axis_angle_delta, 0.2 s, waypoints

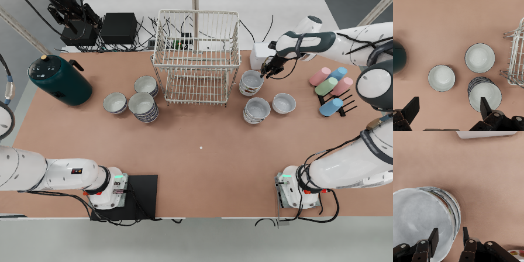R 617 -410 142, 0 20 -98, 2 -98 -20, 40. L 558 478 491, 4 1 -100, -1 -100 -1, 89. Camera -55 18 936, 36 1 -93, -1 -100 -2

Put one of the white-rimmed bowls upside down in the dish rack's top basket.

right position: 0.2 0.2 -1.7; rotation: -0.91 -0.32 -0.25 0.5; gripper: 4.0
